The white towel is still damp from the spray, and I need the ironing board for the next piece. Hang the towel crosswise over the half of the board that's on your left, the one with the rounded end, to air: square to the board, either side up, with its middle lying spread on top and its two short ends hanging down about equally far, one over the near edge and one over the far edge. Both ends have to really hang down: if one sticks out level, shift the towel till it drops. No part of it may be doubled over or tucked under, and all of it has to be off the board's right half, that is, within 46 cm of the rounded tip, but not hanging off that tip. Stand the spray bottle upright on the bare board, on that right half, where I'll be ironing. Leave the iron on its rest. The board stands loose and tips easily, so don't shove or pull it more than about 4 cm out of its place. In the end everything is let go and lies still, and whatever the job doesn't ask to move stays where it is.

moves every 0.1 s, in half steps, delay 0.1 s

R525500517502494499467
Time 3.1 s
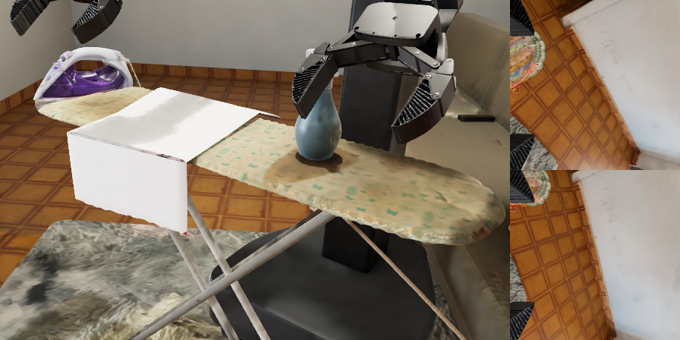C524 R425536424468556424408501540106e484500547 L521544366450561439425504566106e602501470

R550498534504490499467
R561500543504488501471
R563498542504486501484e492496564
R564500544504486501500e486494564
R556498546505488502500
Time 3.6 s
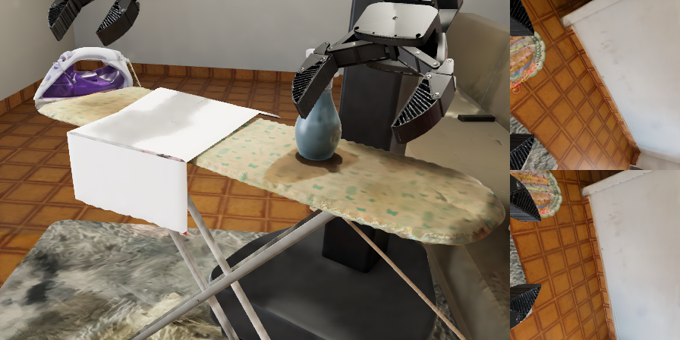C524 R437535433475558423405501532073e485500557 L521544366450561439425504566106e602501470

R564500544506488498500
R564500544506486498500
R561498543504486501500
R562500544504486501500
R565500543504486499500
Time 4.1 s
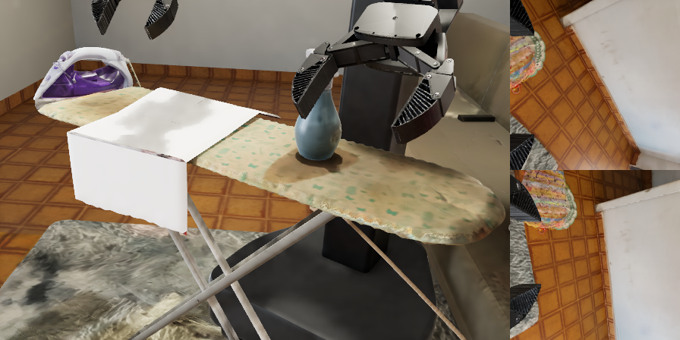C524 R451535443483561423402499521073e486499569 L521544366450561439425504566106e602501470

R564500544506488498500
R564500544506488498500
R564498544504486499500e497482547
R564500544504486501500e495480548
R562498544504488501500
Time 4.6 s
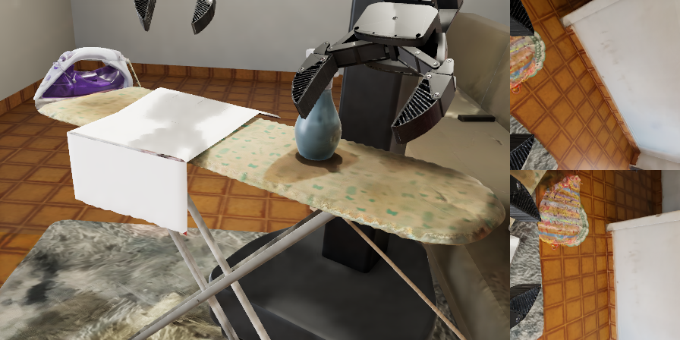C524 R466534454492564424400500510073e487495581 L521544366450561439425504566106e602501470

R565498543506486498500
R562500544506486500500
R563500542504486501500
R567502541504488499500
R565502541506488498500
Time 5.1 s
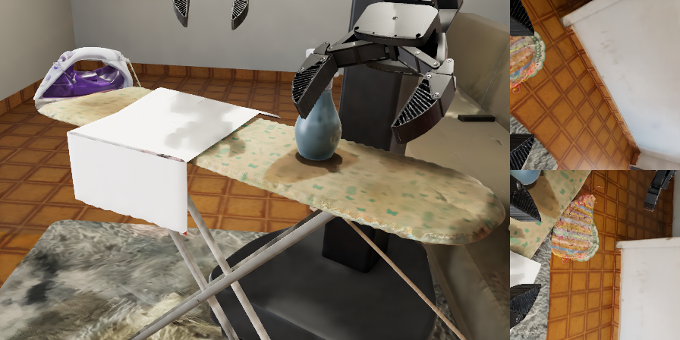C524 R481534464501567426400499499073e487490591 L521544366450561439425504566106e602501470

R567504534506486500500
R569508529504484501500
R572508526504482499500
R573512522506482500500
R573514515504482501500
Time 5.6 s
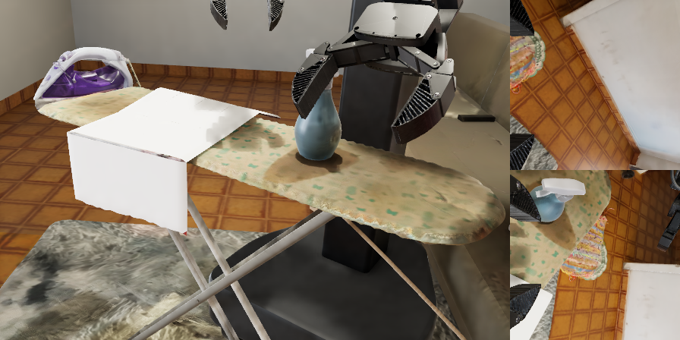C524 R498536472510571430401500486073e486486596 L521544366450561439425504566106e602501470

R569512510504482501500
R545510508503490501500
R535506503500492500500
R535508505502490499500
R534508505503490501500
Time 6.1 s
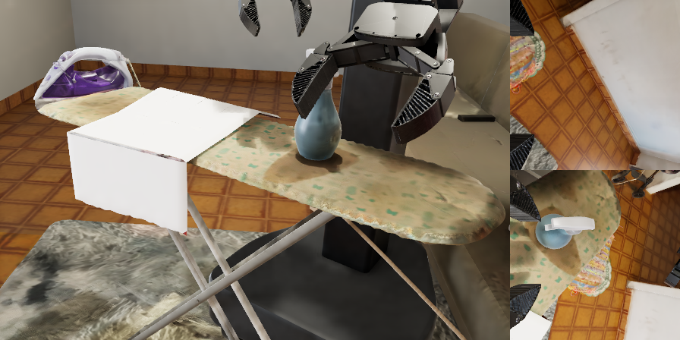C524 R511538474517573433403500475073e483486594 L521544366450561439425504566106e602501470

R527506504503494501500
R522506503502496499500
R519504500500496500500e489502491
R515504501501496502500e487500492
R514504504503494501500
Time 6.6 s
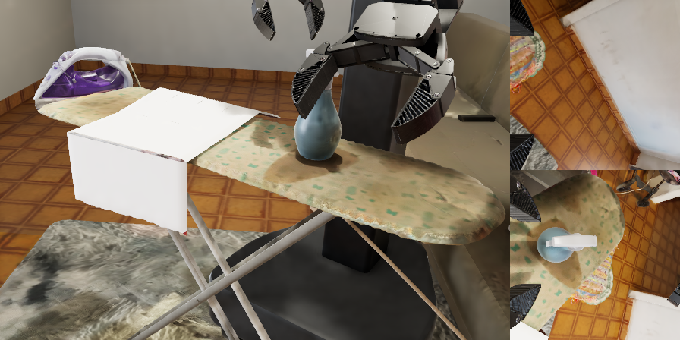C524 R517540475520574435404500471073e482487592 L521544366450561439425504566106e602501470

R516504503
R515504501
R509502501
hold
hold
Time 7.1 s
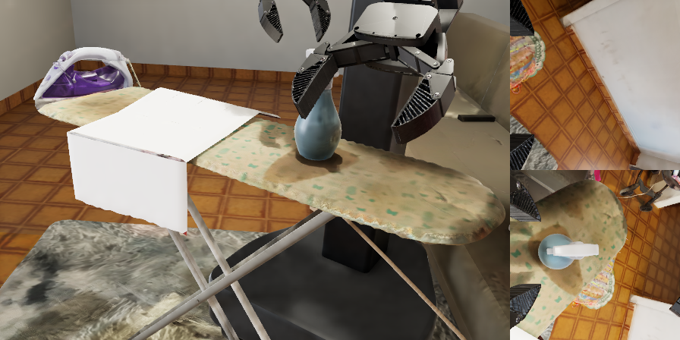C524 R520540476521574437405500468073e481489590 L521544366450561439425504566106e602501470

hold
R508512474500498500500
R519522449
R523526437498496501500
R525526438
R524528439
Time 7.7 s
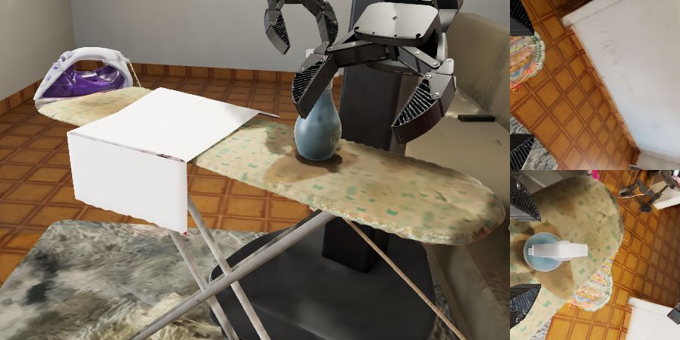C524 R523545467522574437406500467073e483494581 L521544366450561439425504566106e602501470

R525526438500496500500
R519520451500498500488
R513514464500500500488
R510510480500500500486
R506506485500500500492
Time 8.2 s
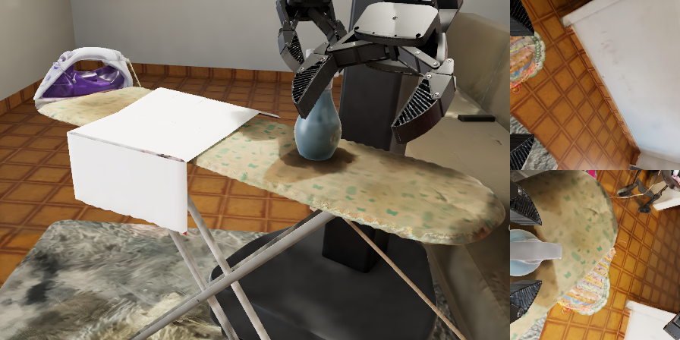C524 R528550455523574437406500466063e487499569 L521544366450561439425504566106e602501470

R502504493500500500460
R501502497500500500460
R500500500500498500460
R500500500500500500469
R499500498500500500469
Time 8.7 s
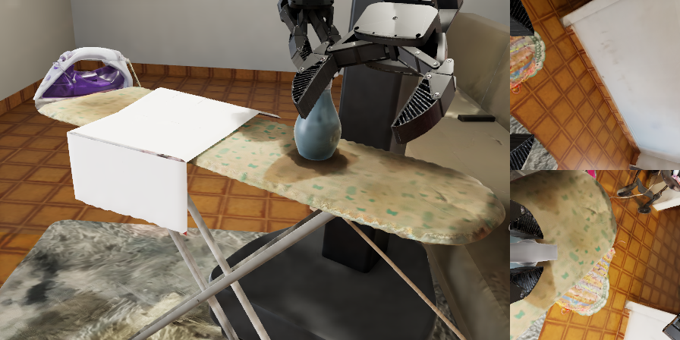C524 R528550454523574437406500466032e487499568 L521544366450561439425504566106e602501470

R500500500500500500469
R500488500
R500476500
R494450500
R484428497
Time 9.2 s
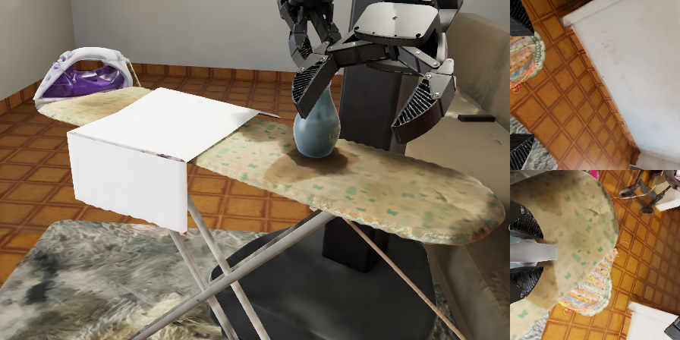C524 R528549455523576439406500465032e487499567 L521544366450561439425504566106e602501470

R487446494
R495474491
R501494497
R501496497
R501496497
R501496497
R501496497
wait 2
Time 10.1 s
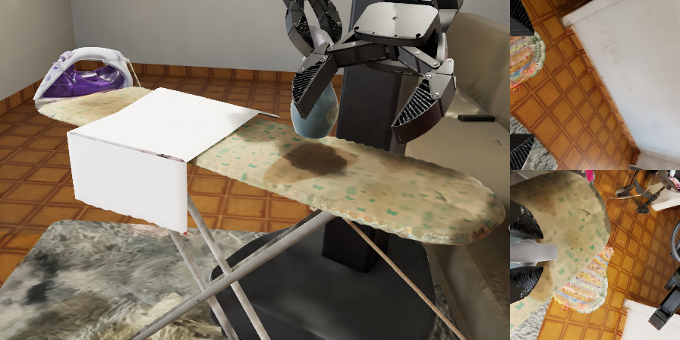C524 R526541455523575437406500466032e487500566 L521544366450561439425504566106e602501470

hold
hold
R472498510500502500490 L490504527501502497460
R444496521500506500490 L480508553505504496460
R425500528501510502490 L473512569507506496460
R430500530500508500490 L474512566505506496460e518502509
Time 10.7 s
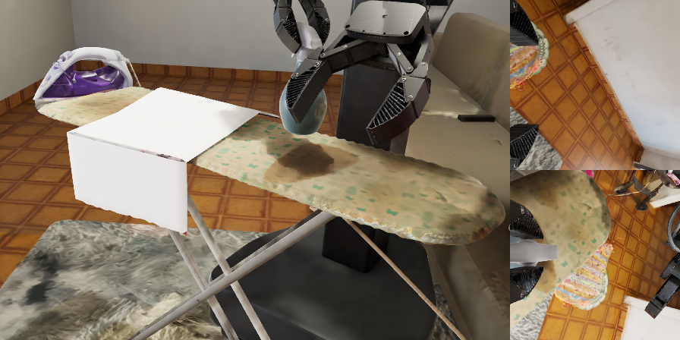C524 R519540457522574437405500468032e484498570 L519545372450563441426504567080e602501473

R430500530500508500490 L474512566505506496460e523500505
R428500531501508502490 L480514564504506492460
R430500530503508501490 L475512568504506494460
R428500531503508501490 L473510569505506496465
R427498529501508502490 L475512568505506496478e509500508
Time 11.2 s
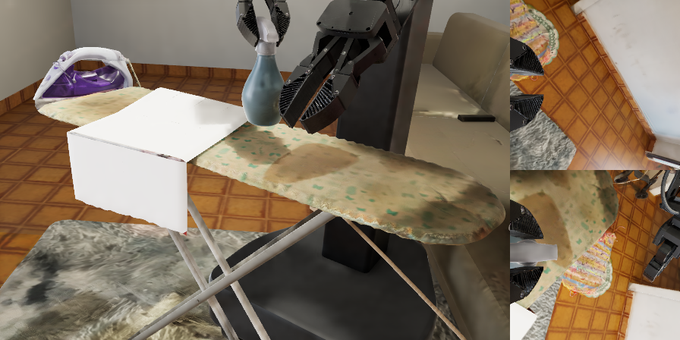C524 R503539464518574436404501474032e479492582 L513548388450568446429504570016e604502476

R428498531501508502490 L476512565505506496491e509500501
R428500531500508500490 L478512565504506494500
R426500532500508500490 L475510568506506494500
R425504534503510501490 L473510570507506496500
R426506536503510501490 L474510566505506496500e499500504
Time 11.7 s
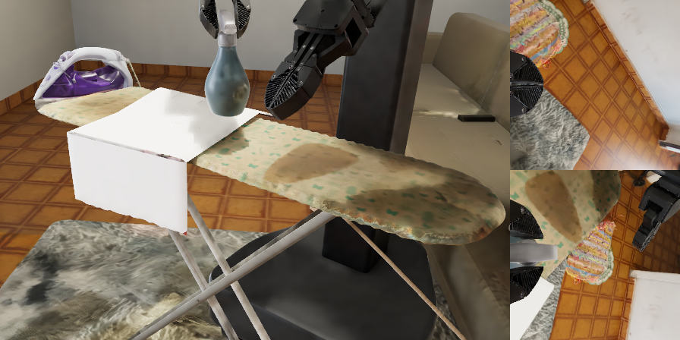C524 R486538470514574434402501480032e476485592 L507550404451572451432504573000e603503480

R429504533503508501490e484464535 L476512565504506494500e502500499
R428504535503508501490e486464534 L477512563504506494500
R424504537501508504490 L473508564505506496500
R426506538503508501490 L473510569505506496500
R431506540503508501490 L475510568504506494500e493500504
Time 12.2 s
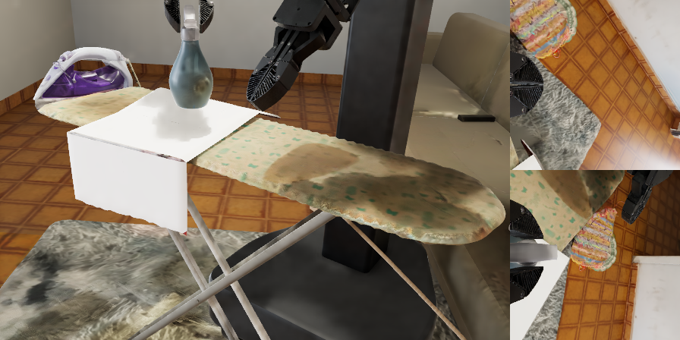C524 R469537478510574433401500486032e474477600 L501553420452576456436504576000e601503482

R429504539501510502490 L475512570507506496500e495500498
R429506541503510501490 L477512563504506494500
R429508541503508501490 L477510563504506494500
R429506541502508499490 L473510569505506496500
R430508543503508501490 L476512567505506496500e489500499
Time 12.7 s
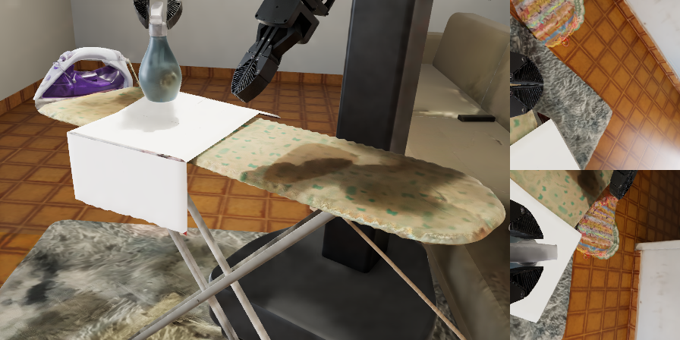C524 R453537486505574433400501492032e475472606 L495555436454580462439503579000e597503485

R429506541503508501490 L477514569506506494500e490500495
R431506540503508501490 L478512560504506494500
R429506541501508502490 L473508564505506496500
R432506542500508500490 L476512567505506496500
R431506545502510499490 L477514569504506494500e481498500
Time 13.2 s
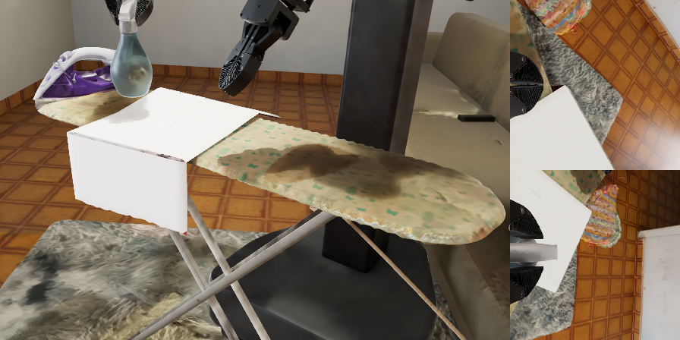C524 R437538495502574433400500498032e476469609 L489558452455583467443502582000e593503487

R430506543503510501490 L478514567506506494500e482498485
R433510540501508502490 L475516562504506494500
R435518539501508502490 L475520562502504495500
R443520536502506499490 L476520561503506497500
R460530526 L479528556
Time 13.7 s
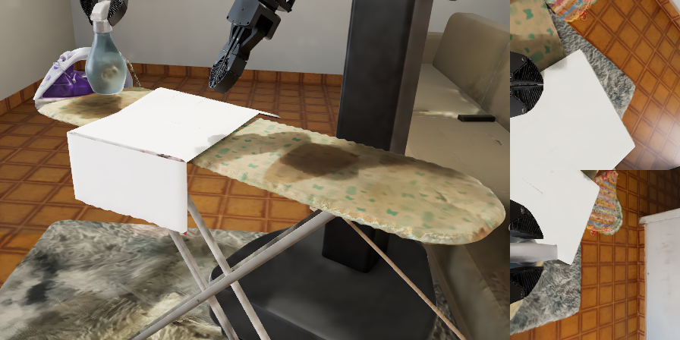C524 R421540505497574433400501505032e476468609 L484562468458587473446500584000e589503486

R472538516 L480536553
R483544512 L485540554
R490528508 L491522530
R495514504 L493518522e489496480
R498508501 L490520520e487496481
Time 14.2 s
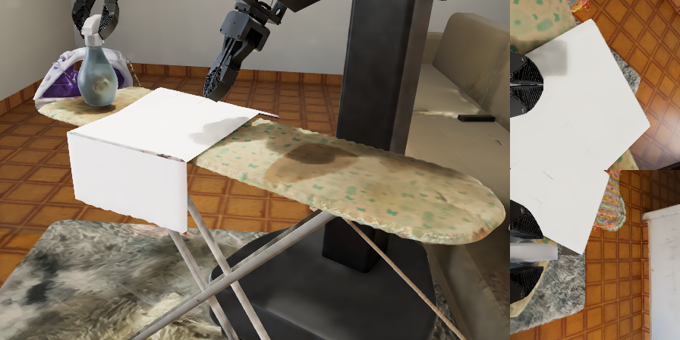C524 R416547508497574433400501506032e474469608 L480569479458587474447500585000e586502484

R499510503 L494526521
R497508503 L496520518
R497508503 L493514517
R497506503 L496512512
R499506503 L497510510
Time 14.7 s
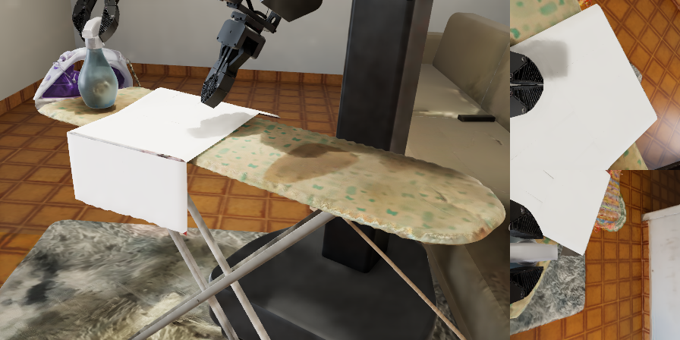C524 R416549508497574433400501505032e474469607 L478574484458587474447500585000e584501482

R497506503 L495510510
R497506503 L495508510
R497508503 L498504505
R499510503
R499508503501502502540 Le494496483
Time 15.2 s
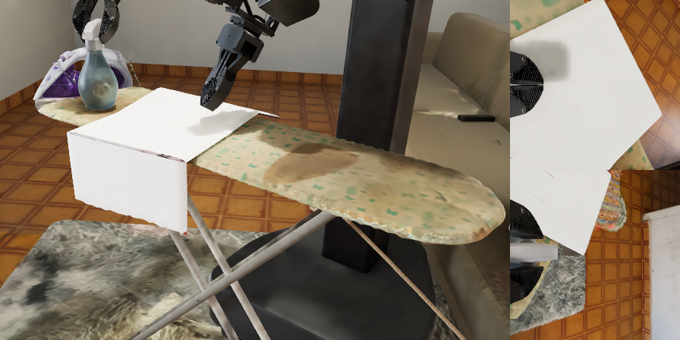C524 R416550508497574433400501505032e474470607 L478576486458587474447500585000e582501480

R497504503501502502540 Le495496485
R499504503502500499537 L500500494
R499504504502500499519
R498506505502500499507
R499506504
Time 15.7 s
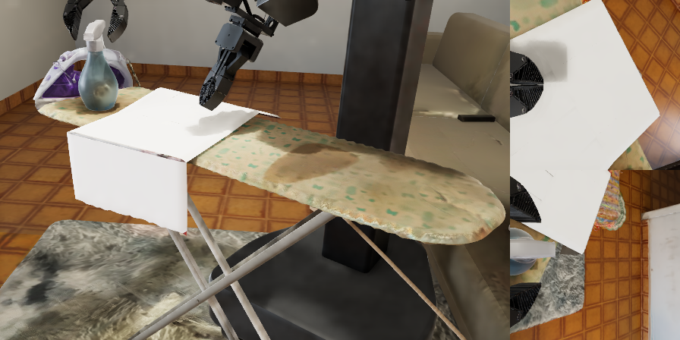C524 R416550507496574433400500506071e474470607 L477576486458587473447501585000e581500479

R501504504
hold
hold
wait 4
R501474515
R501448529
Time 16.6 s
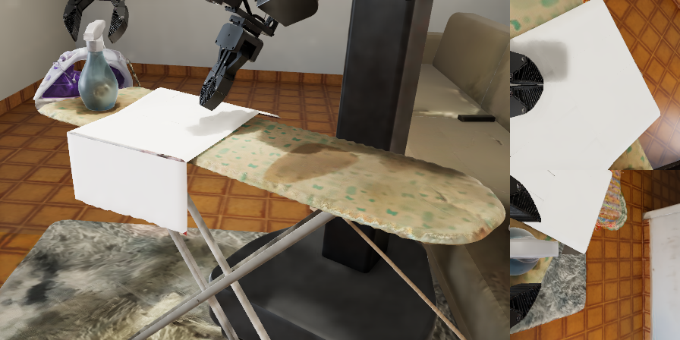C524 R416550508497574433400501506072e475469608 L477576486458587474447500585000e581500478

R501420540
R505408545
R530438519503502501460
R554472492507504502460
R565490480506504500460
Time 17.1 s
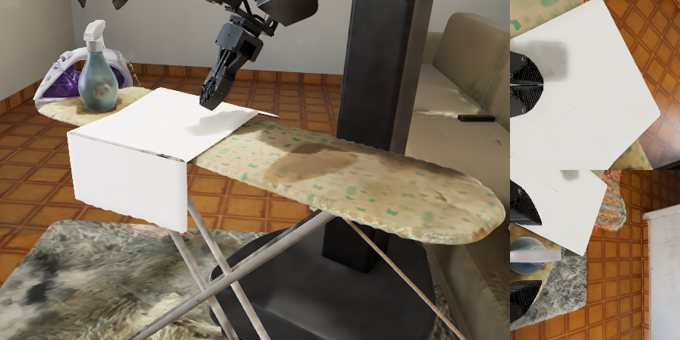C524 R420534515496576435400500507055e480462615 L477576486458587474447500585000e581500478

R562498472504504501460
R566510469506504498466
R569512466505502496478
R553530469504502499494
R542550473506502500500
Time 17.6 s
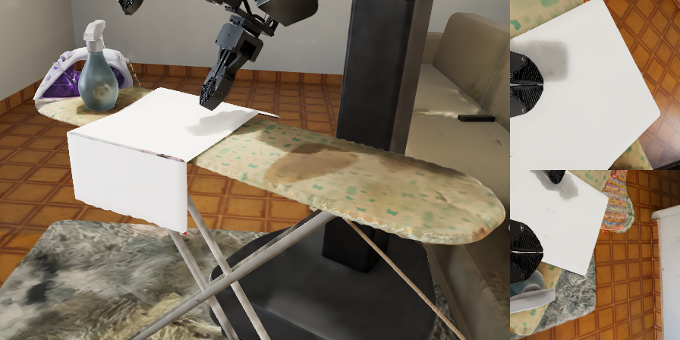C524 R435536509493579440401500511000e483465614 L477576486458587474447500585000e581500478

R535556479508502497500
R519560483
R504570488504502499500
R502574493508502497500
R501570489506502500500
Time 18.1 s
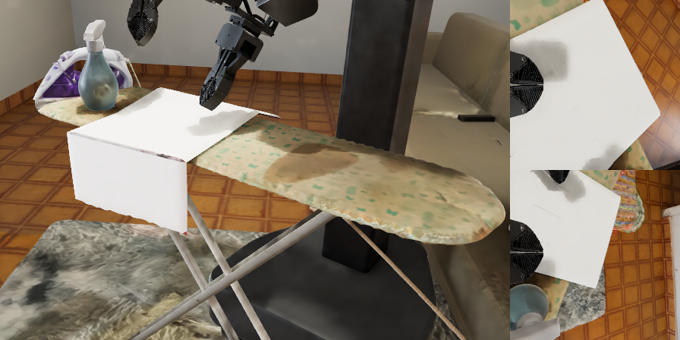C524 R441552506493583444401500513000e482471610 L477576486458587474447500585000e581500478

R499570490504502501500e497532472
R504566492506500498500
R502542493
R497532491
R496532493502502499500
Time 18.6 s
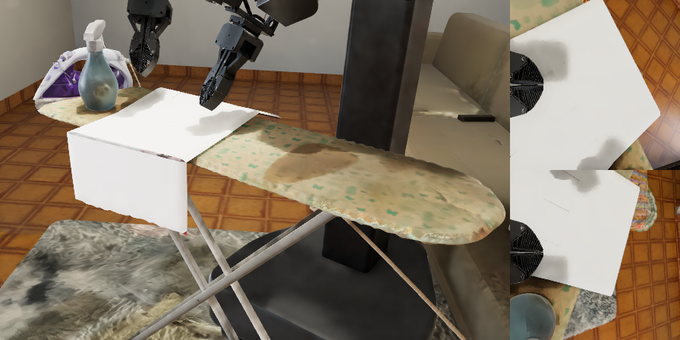C524 R441566504493585448401500513000e480477604 L477576486458587474447500585000e581500478

R501534496
R498526494
R499522496503502501500
R499518498
R501514496
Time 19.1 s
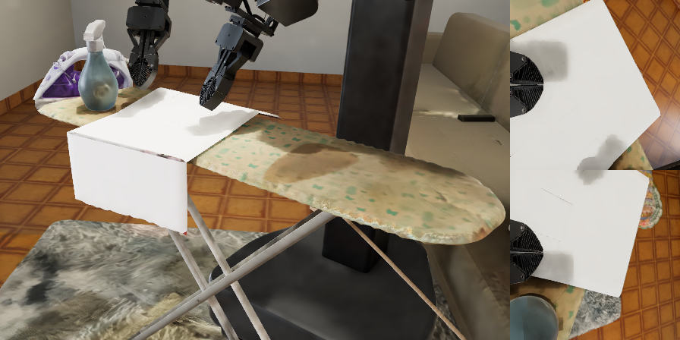C524 R441573503493586450401500514000e479479601 L477576486458587474447500585000e581500478

R499516498
R499516496
R499514496
R499506496
hold
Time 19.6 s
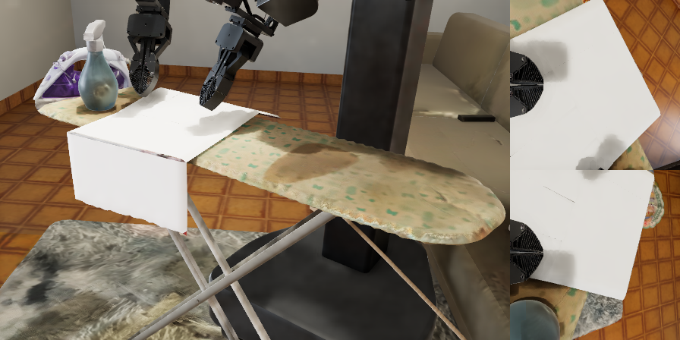C524 R441576503493586450401500514000e479481600 L477576486458587474447500585000e581500478

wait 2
R499506498 L500506500
R499512498 L500512500
R500510500 L499510503
R500510500 L499508503
R500512500 L497510503e491496486
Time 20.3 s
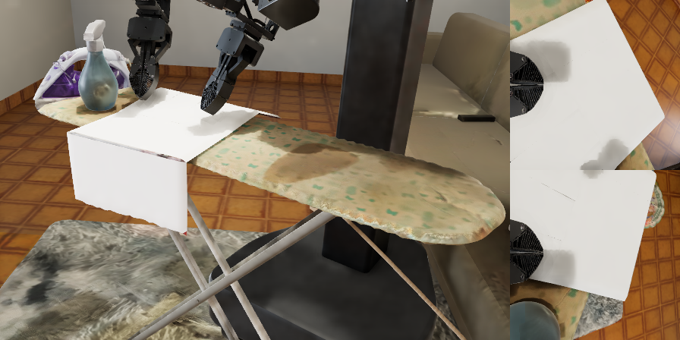C524 R441578503493586450401500514000e480481599 L478578485459587473447501585000e581500478

R500510500 L497508503e492494482
R500510500 L499508498
R499512498 L499512498
R500510500 L501508502
R500510500 L498508501
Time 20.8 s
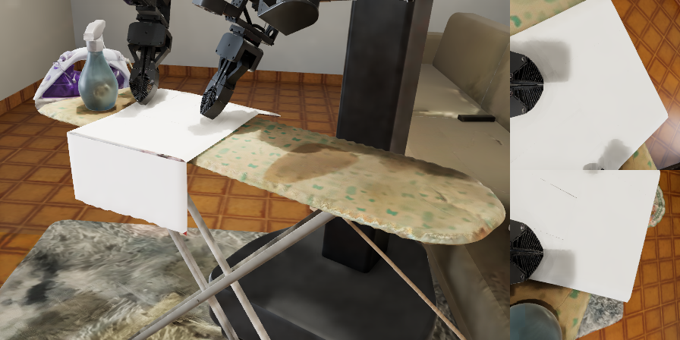C524 R440581503492586450401500514000e480482598 L478581485459587473447501585000e580500476

R500512500 L497510503
R503510501 L497508503e492496488
R503512501 L499508503e491494486
R500500500 L500500500500500500500
R500500500 L500500500
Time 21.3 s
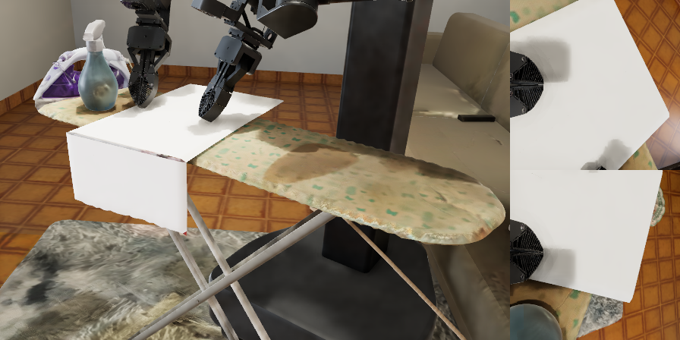C524 R440582502492586450401499514000e480483597 L477582486458587474447500585000e579499475

hold
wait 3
R503504503 L503504503
R504508505 L506508506500502500500
R515508499 L520510502
R528510497 L531512498
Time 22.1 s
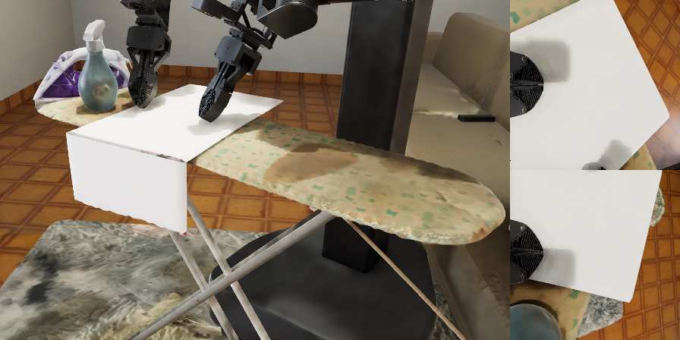C524 R440582502492586449401499515000e480483597 L477582486458587473447500585000e580499474

R551508487501498497500 L553514488
R572510482 L567514479
R583510478502494495500 L577514472
R589510476502494495500 L580514468
R574510481501496496500 L567514475
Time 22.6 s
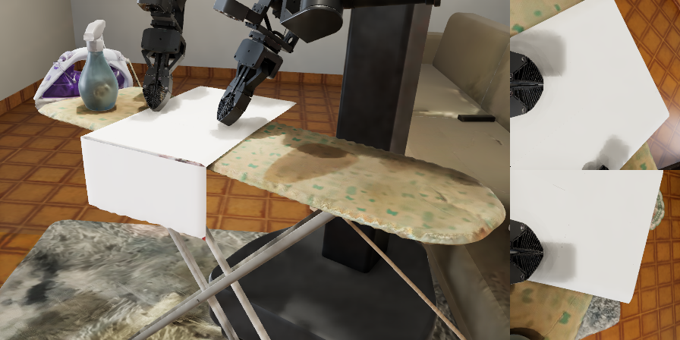C524 R450582497491586450401498513000e484485596 L488582481456586474447499585000e591500469

R576508482 L567514473
R582510480502496495500 L576514470
R577510484502496495500 L569514472
R575510483502496495500 L567514473
R582510480502496495500 L574514470
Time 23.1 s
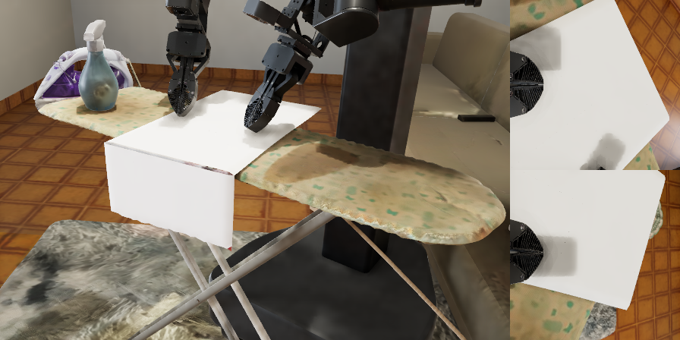C524 R464583491492586449401497511000e489488594 L501582474456586474447499585000e604498463

R576508482502496495500 L569514472
R577508484502494493500 L571514472
R583508482502494495500 L576514470
R575508485502496495500 L569514472
R577508484502496495500 L571514472
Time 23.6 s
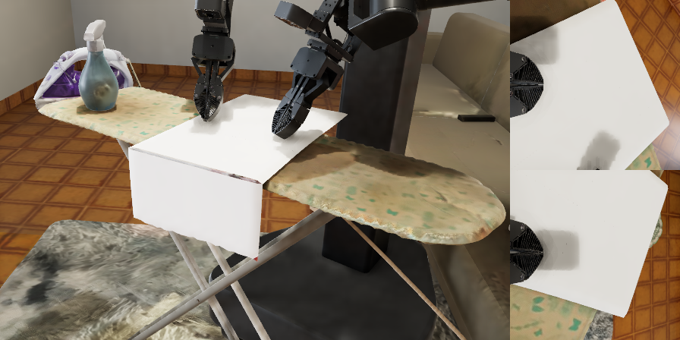C524 R478583485493586449400497509000e494492590 L514582466456586474447499585000e616494458

R582510480502496495500 L578514469
R575508483502496495500 L571514474
R575508485502496495500 L569514474
R580510481502494495500 L577514472
R573508484502494495500 L571514474
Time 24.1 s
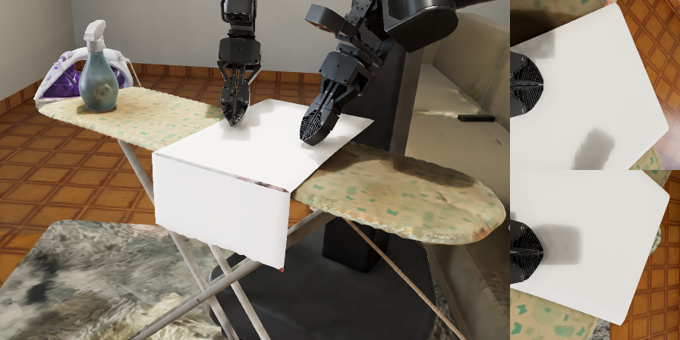C524 R492583479494586449400497507000e499495586 L527582459456586474447499585000e627488454

R573510486502496495500 L572514475500500494500
R577510484 L579514473
R571508486502496495500 L571514474500500494500e545472502
R569510487503494497500e506508479 L572516475500500494500e542472505
R567510486503494497500e504510475 L574514477
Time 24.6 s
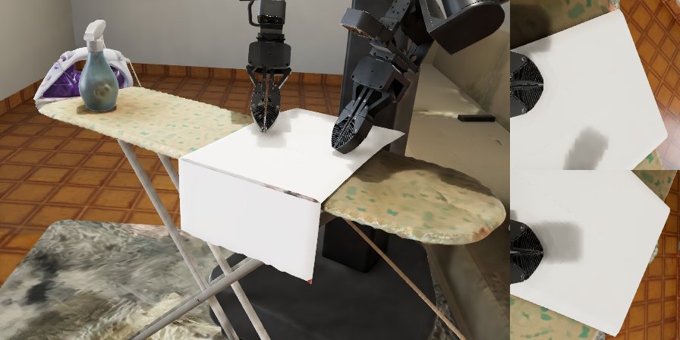C524 R506583472496586448400498505000e505498581 L540582452455586474447499585000e637481452

R569508487502494495500 L574514475500500494500
R546508497 L551516487500500494500
R538510500 L545514491500500494500
R535508497e495506485 L545514491500500494500
R539508495e490506484 L549514490500500494500
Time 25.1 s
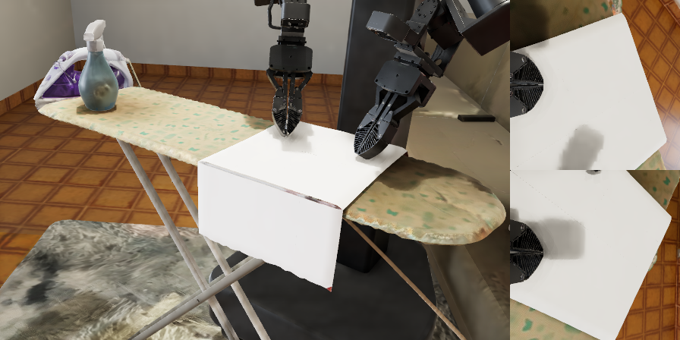C524 R516583468498586449400499503000e507499577 L549582447455585474447498585000e643476451

R531508498 L544514491500500494500
R528508501 L540514493500500494500
R526508502504496499500 L538514493500500494500
R526508502 L538514493500500494500
R527508504e489502491 L538514493500500494500
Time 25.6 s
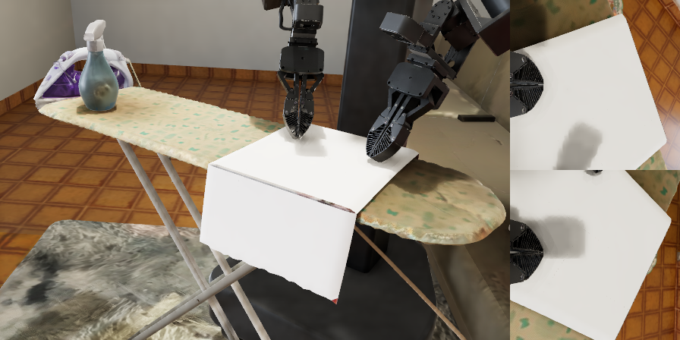C524 R521583466498586449400499502000e506500573 L553582445455585474448498585000e646473451

R525508504e485502493 L538514493500500494500
R519508506 L533514497500500494500
R513508508 L527514499500500494500
R510508509 L523514500500500494500
R510508509 L523514500500500494500
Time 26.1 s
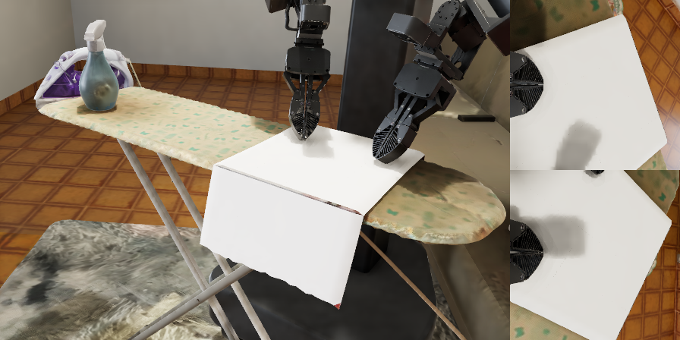C524 R523583465498586449400499501000e505501572 L555582444455585474448499585000e647471450

R510508509 L523514500500500494500
R510508509 L523514500500500494500
R510508509 L523514500500500494500
R510508509 L523514500500500494500
R510482509 L523488500500500494500
R510456511 L523462500500500494500
R495420510499500498540 L520426497501500496540
R479398507497502499540 L506398492501500502540
R457394517496502501540e480494522 L518396479499502503540
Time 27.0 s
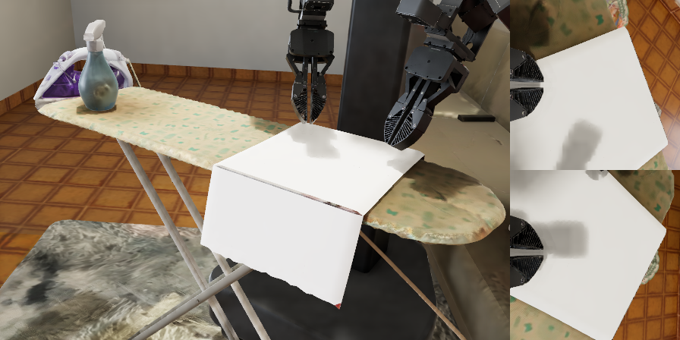C524 R524573468500587451400500500016e505500574 L560573444459587474447500585016e651463448

R448400526496502501540e472492524 L530400475499502503540
R424410537499502503540 L542410469500502500540
R419414542498502501540 L547414465500500500540
R443448526496502501540 L528448476498500501540
R475482507499502503531 L506480492499500503531
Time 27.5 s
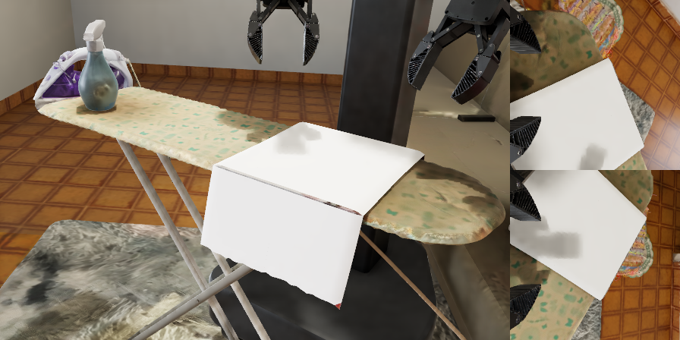C524 R511551476500587450400500500080e501498580 L570551437459587474447500585080e659440445

R498498501500500500519 L495496504501500502519
R499496496498500501509 L499500504500500500509
L499500504
L500500506
L499500504
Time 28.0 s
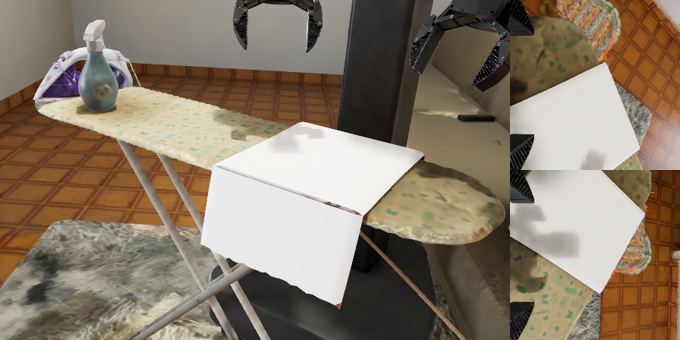C524 R509550477500587450400500500106e500497581 L570550436458587474447501585106e659437445

hold
hold
hold
hold
hold
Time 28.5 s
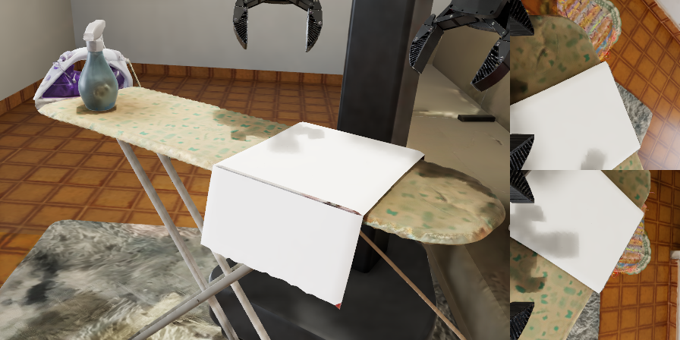C524 R509549477500586450400500500106e500497581 L570550436458587474447500585106e660437445

hold
hold
hold
hold
hold
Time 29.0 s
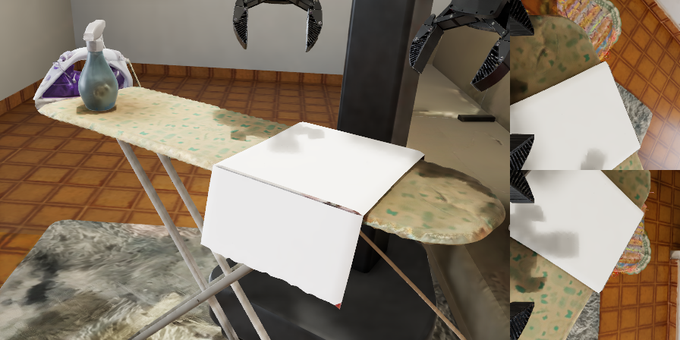C524 R509549477500586450400500500106e500497581 L570550436458587474447500585106e660437445

hold
hold
hold
hold
hold
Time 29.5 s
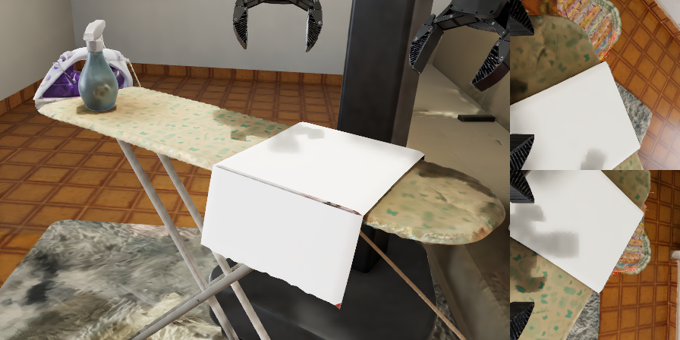C524 R509549477500586450400500500106e500497581 L570550436458587474447500585106e660437445

done
